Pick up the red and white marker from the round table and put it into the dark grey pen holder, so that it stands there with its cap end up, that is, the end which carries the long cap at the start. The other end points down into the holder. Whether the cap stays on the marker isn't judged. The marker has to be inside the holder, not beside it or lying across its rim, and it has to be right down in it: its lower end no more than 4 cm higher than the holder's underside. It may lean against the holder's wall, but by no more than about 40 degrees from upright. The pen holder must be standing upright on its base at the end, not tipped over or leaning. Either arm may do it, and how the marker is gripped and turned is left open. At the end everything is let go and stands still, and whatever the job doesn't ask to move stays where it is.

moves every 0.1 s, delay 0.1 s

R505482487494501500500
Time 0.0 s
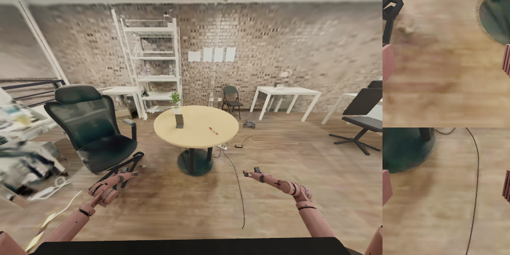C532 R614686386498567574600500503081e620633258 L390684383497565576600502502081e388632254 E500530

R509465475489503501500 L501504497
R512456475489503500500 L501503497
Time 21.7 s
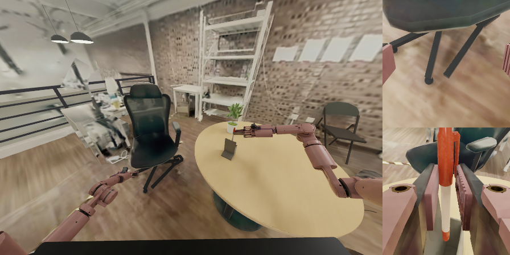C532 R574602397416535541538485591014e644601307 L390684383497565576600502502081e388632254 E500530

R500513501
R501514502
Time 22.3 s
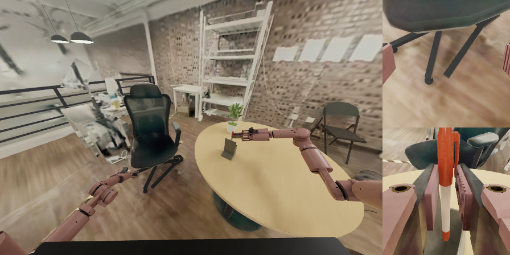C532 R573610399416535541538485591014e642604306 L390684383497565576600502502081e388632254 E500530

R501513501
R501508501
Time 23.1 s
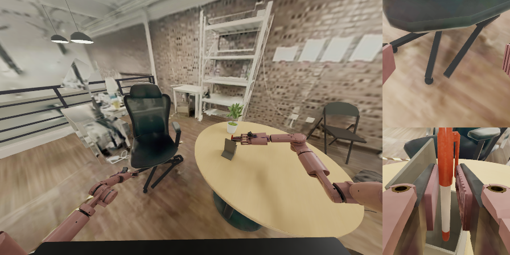C532 R574619400416535541538485591014e640606305 L390684383497565576600502502081e388632254 E500530

R501507501
R500506501
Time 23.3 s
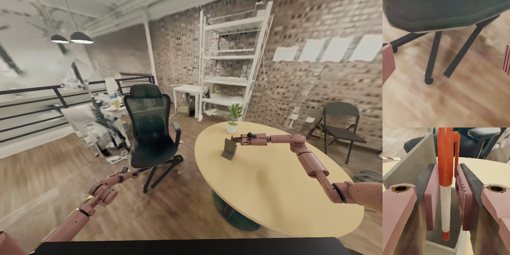C532 R574620400416535541538485591014e640607305 L390684383497565576600502502081e388632254 E500530

R500505501
R500504500
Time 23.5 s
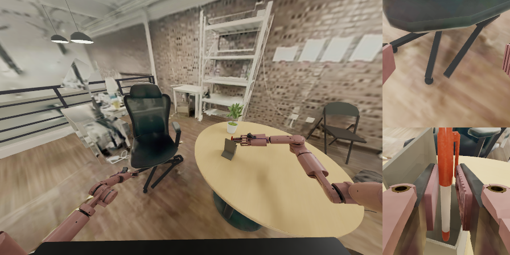C532 R574621400416535541538485591014e639607305 L390684383497565576600502502081e388632254 E500530

R501504501
R501504501
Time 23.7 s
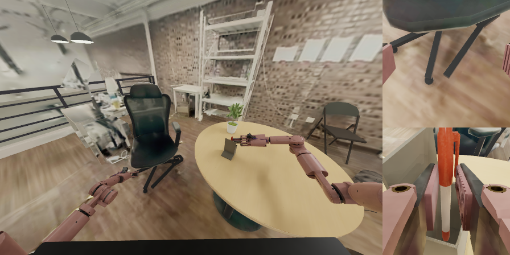C532 R574622400416535541538485591014e639607305 L390684383497565576600502502081e388632254 E500530

R500503500
R500503500
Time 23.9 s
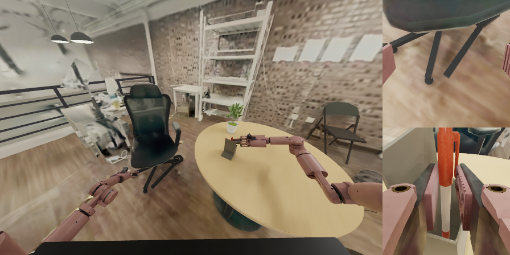C532 R575623401416535541538485591014e639607305 L390684383497565576600502502081e388632254 E500530

R501503501
R500503501
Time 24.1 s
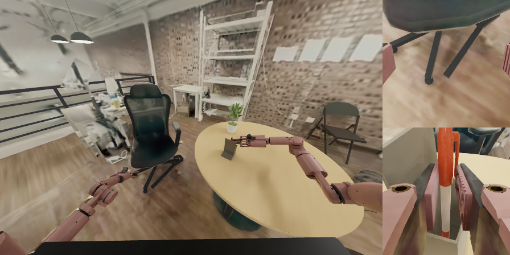C532 R575624401416535541538485591014e639607305 L390684383497565576600502502081e388632254 E500530

R500503500
R500502500
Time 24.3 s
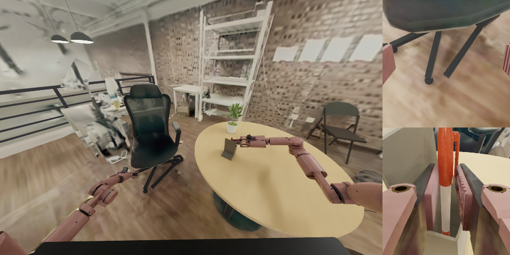C532 R575624401416535541538485591014e639607305 L390684383497565576600502502081e388632254 E500530

R500503500
R501503500
